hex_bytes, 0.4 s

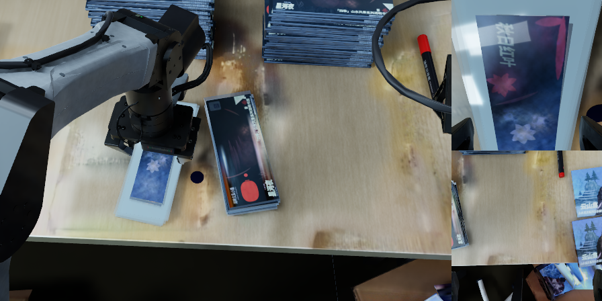R 276 395 261, 2 88 47, 100 -1 -4, 98. L -71 676 345, -1 100 -2, 99 1 -16, 76. Camera 714, 4 89 46, 100 -5 0

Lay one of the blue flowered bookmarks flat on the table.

8008008008008008000007F87FD8168008008003C6
